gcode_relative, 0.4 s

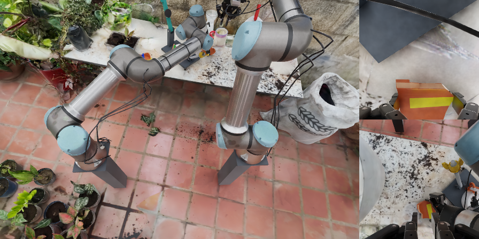R 641 -310 266, -2 9 -100, 7 99 9, 25. L 702 -257 14, 4 -33 -94, 99 14 -1, 81. Camera -355 -7 947, 49 -4 -87, -4 -100 2

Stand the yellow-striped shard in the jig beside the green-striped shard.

T1 G91 G1 X0.0 Y0.0 Z0.0 A0.0 B0.0 C0.0 S24.1
T2 G91 G1 X0.1 Y0.0 Z-0.3 A0.0 B0.0 C0.0 S41.0
